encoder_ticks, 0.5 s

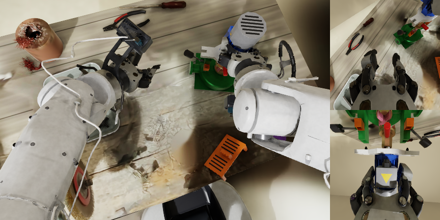R joints 68 -91 -64 -106 -62 -39 22, 540 -166 187, 73 -29 -62, 36 93 -1, 65. L joints -46 -75 69 -81 -35 -29 9, 584 50 151, 43 -69 -57, -85 -53 0, 41. Camera 344 107 703, 19 -11 -98, -31 -95 4
2827,1010,1326,844,1348,1600,2301,65,1522,1189,2834,1123,1649,1720,2145,41

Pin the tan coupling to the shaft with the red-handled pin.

2820,981,1303,844,1362,1615,2313,24,1522,1189,2834,1123,1649,1720,2145,42
